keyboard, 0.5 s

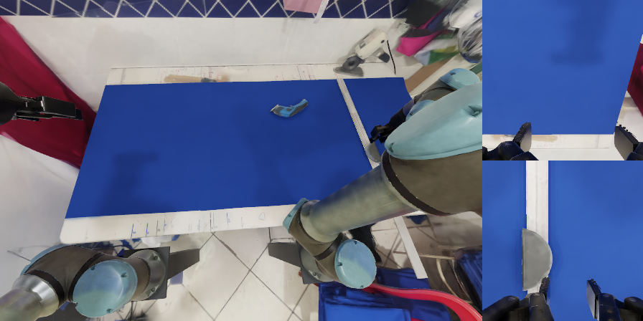R 600 642 393, -1 100 0, -100 -1 -8, 42. L -403 352 262, -3 89 46, -100 0 -7, 88. Camera 763, 3 91 41, 100 -4 0

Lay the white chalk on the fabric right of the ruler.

R> a127 f10 w8 q2
